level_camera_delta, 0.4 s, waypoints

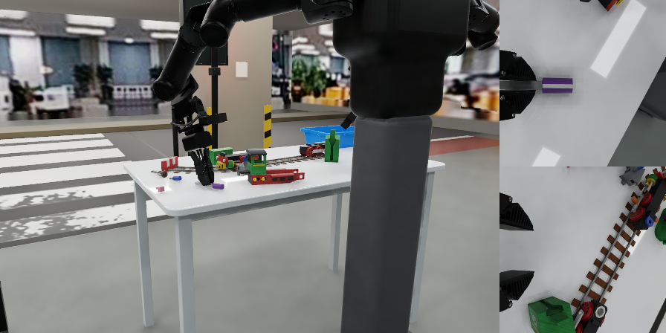R 358 166 1387, -54 80 28, 41 -4 91, 46. L -131 318 1144, 27 95 -17, -52 0 -85, 10. Camera 344, 0 23 97, 100 0 0

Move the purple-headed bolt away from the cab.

R500500500500500500501 L500504500500500500490
